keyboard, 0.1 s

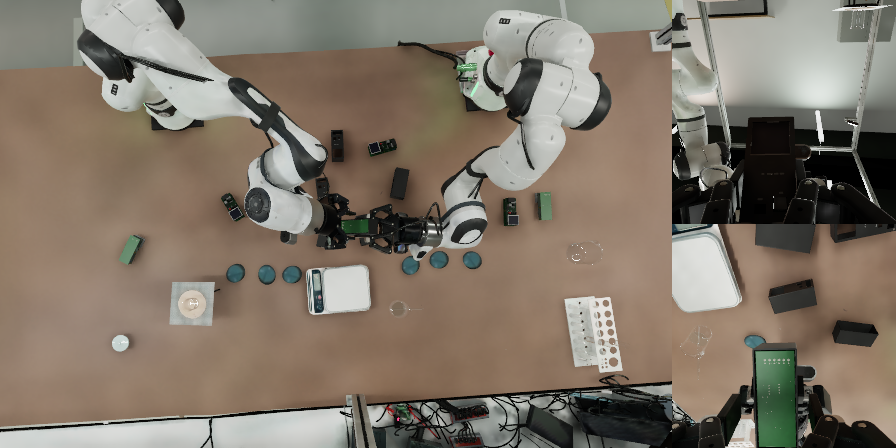R 44 1223 128, 57 82 -4, 4 2 100, 62. L 68 1257 127, -96 -29 2, -2 0 -100, 41. Camera 1525, 0 99 11, 100 0 0

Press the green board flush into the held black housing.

R> a2 r3 x4 L> x40
